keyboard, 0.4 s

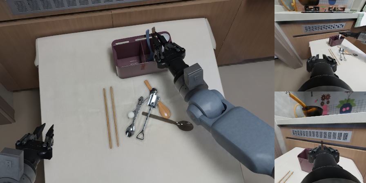R 52 1000 553, -45 23 86, 89 0 46, 11. L -242 978 260, 13 65 75, 99 0 -17, 22. Camera 1154, 0 94 35, 100 0 0

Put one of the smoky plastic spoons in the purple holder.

R> f1 x11 L> x1
